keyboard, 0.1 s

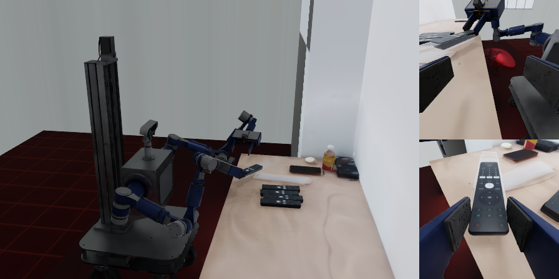R 142 796 1725, 62 49 61, 70 0 -72, 41. L 164 794 1991, -31 25 -92, -95 -1 32, 86. Base. Camera 856, 0 34 94, 100 0 0

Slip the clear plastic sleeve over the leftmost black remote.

R> d6 e2 x41 L> a1 r1 x1
